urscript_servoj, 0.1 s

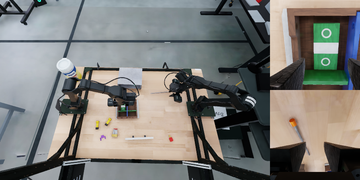R joints -42 64 29 -35 -20 -35, 105 -263 63, -4 47 -88, -99 6 8, 35. L joints 2 108 76 -58 -1 -93, 7 119 66, 1 0 -100, 6 -100 0, 43. Camera -243 14 920, 40 1 -92, 2 -100 0
servoj([-0.7415, 1.1129, 0.5077, -0.6134, -0.3512, -0.6058]) # right
rq_move(144) # right
servoj([0.0352, 1.8854, 1.3334, -1.0132, -0.0252, -1.6216]) # left
rq_move(118) # left

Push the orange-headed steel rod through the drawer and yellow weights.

servoj([-0.8895, 1.1620, 0.4977, -0.6097, -0.3952, -0.8339]) # right
rq_move(147) # right
rq_move(117) # left
